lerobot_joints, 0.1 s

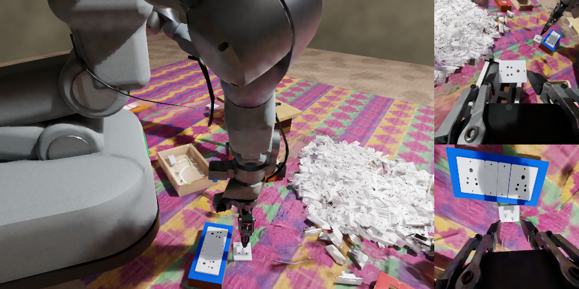R joints -15 28 -79 100 -49 6 -42, 237 -313 55, 1 0 -100, 34 94 0, 44. L joints 27 -49 36 -78 -26 17 49, 414 26 162, -2 -71 -70, -97 -14 18, 57. Camera -5 -793 663, 28 81 -51, 95 -32 0
{"right_j1.pos": -14.8, "right_j2.pos": 27.8, "right_j3.pos": -78.9, "right_j4.pos": 99.9, "right_j5.pos": -48.8, "right_j6.pos": 6.2, "right_j7.pos": -41.8, "right_grip.pos": 44, "left_j1.pos": 27.0, "left_j2.pos": -49.4, "left_j3.pos": 35.6, "left_j4.pos": -77.8, "left_j5.pos": -26.2, "left_j6.pos": 16.9, "left_j7.pos": 48.8, "left_grip.pos": 57}

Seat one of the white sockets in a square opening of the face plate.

{"right_j1.pos": -15.0, "right_j2.pos": 27.8, "right_j3.pos": -79.0, "right_j4.pos": 99.8, "right_j5.pos": -48.8, "right_j6.pos": 6.1, "right_j7.pos": -41.9, "right_grip.pos": 44, "left_j1.pos": 24.6, "left_j2.pos": -54.9, "left_j3.pos": 38.5, "left_j4.pos": -69.9, "left_j5.pos": -23.1, "left_j6.pos": 11.9, "left_j7.pos": 52.8, "left_grip.pos": 16}
